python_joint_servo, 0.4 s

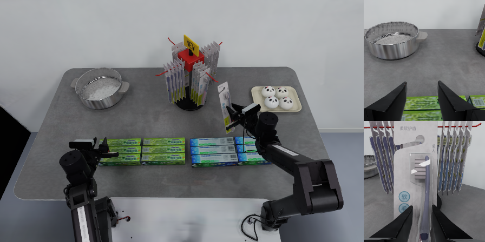R joints 8 82 34 41 -27 -2, 404 -170 197, 81 57 -13, 57 -82 -3, 20. L joints 22 21 28 -27 21 7, 236 329 208, 94 0 -35, 1 -100 0, 34. Camera -153 3 918, 56 3 -83, 2 -100 -2
right.servo_j([0.146, 1.435, 0.598, 0.722, -0.477, -0.042])
right.gripper.move(0.020)
left.servo_j([0.392, 0.362, 0.486, -0.468, 0.362, 0.125])
left.gripper.move(0.034)

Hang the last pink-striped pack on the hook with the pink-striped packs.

right.servo_j([0.161, 1.496, 0.631, 0.812, -0.491, -0.030])
right.gripper.move(0.000)
